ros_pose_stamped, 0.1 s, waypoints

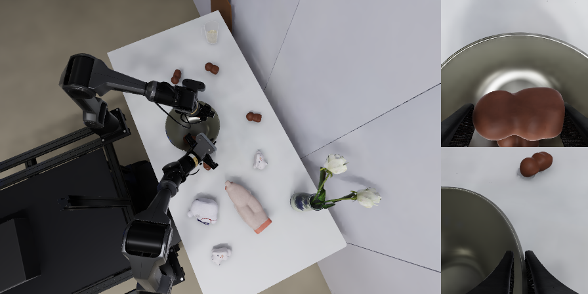R 344 56 87, 73 35 -59, 31 -93 -17, 8. L 328 180 132, 9 18 -98, 76 -65 -5, 65. Camera 279 -163 953, 10 21 -97, 91 -41 0
right_pose: {position: {x: 0.3439, y: 0.0555, z: 0.0874}, orientation: {x: -0.884, y: -0.105, z: -0.430, w: 0.148}}
right_gripper: {position: 0.0083}
left_pose: {position: {x: 0.3279, y: 0.1802, z: 0.1316}, orientation: {x: -0.905, y: -0.414, z: -0.076, w: 0.063}}
left_gripper: {position: 0.0652}

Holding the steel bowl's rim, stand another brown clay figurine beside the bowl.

right_pose: {position: {x: 0.3440, y: 0.0565, z: 0.0877}, orientation: {x: -0.884, y: -0.107, z: -0.432, w: 0.142}}
right_gripper: {position: 0.0035}
left_pose: {position: {x: 0.3267, y: 0.1779, z: 0.1323}, orientation: {x: -0.910, y: -0.403, z: -0.076, w: 0.063}}
left_gripper: {position: 0.0248}
